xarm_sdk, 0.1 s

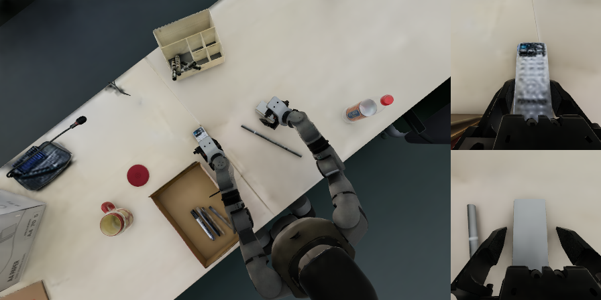R 399 -231 15, 62 15 -77, 24 -97 0, 81. L 453 41 14, 70 -1 -71, -5 -100 -3, 48. Camera 345 27 901, 4 -3 -100, -62 -79 0
right.set_servo_cartesian([399.3, -230.7, 14.7, -179.9, -39.4, 14.0])
right.set_gripper_position(842)
left.set_servo_cartesian([452.6, 41.3, 14.1, -177.9, -44.7, -4.2])
left.set_gripper_position(495)

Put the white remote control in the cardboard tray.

right.set_servo_cartesian([399.3, -230.8, 14.7, -179.9, -39.4, 13.8])
right.set_gripper_position(849)
left.set_servo_cartesian([454.1, 41.7, 46.5, -179.0, -46.6, -5.8])
left.set_gripper_position(40)
